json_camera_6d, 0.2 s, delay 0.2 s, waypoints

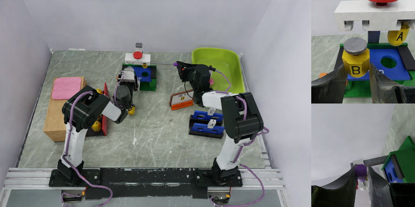R 117 -191 1010, -21 -72 66, -5 69 73, 16. L -126 -144 1039, 6 -89 45, 100 7 2, 35. Camera 946, 4 -51 -86
{"right": {"position": [0.117, -0.191, 1.010], "rotation": [0.977, -0.122, 0.177, -0.046, 0.686, 0.726], "gripper": 0.016}, "left": {"position": [-0.126, -0.144, 1.039], "rotation": [0.046, -0.444, -0.895, 0.997, 0.071, 0.016], "gripper": 0.035}}

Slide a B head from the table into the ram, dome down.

{"right": {"position": [0.117, -0.191, 1.010], "rotation": [0.977, -0.125, 0.174, -0.041, 0.687, 0.725], "gripper": 0.009}, "left": {"position": [-0.126, -0.149, 1.037], "rotation": [0.044, -0.439, -0.897, 0.998, 0.068, 0.016], "gripper": 0.000}}
